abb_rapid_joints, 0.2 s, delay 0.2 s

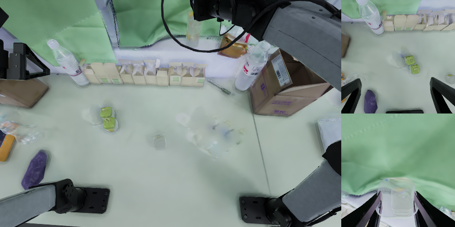R joints 26 112 107 -16 3 2, 534 -55 317, 86 36 -35, 38 -92 -2, 45. L joints 12 76 97 -84 7 11, 270 350 303, 47 -2 -88, -1 -100 2, 98. Camera 51 1 548, 45 4 -89, 5 -100 -2
T_ROB_R: MoveAbsJ [26.3,111.5,107.1,-16.4,3.3,2.4], vmax, fine, tool0;
T_ROB_R: g_MoveTo 44.8;
T_ROB_L: MoveAbsJ [12.5,75.8,97.2,-84.0,6.9,11.2], vmax, fine, tool0;
T_ROB_L: g_MoveTo 98.0;

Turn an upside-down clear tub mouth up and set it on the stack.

T_ROB_R: MoveAbsJ [25.9,115.8,109.0,-15.1,4.5,2.5], vmax, fine, tool0;
T_ROB_R: g_MoveTo 38.3;
T_ROB_L: g_MoveTo 98.2;
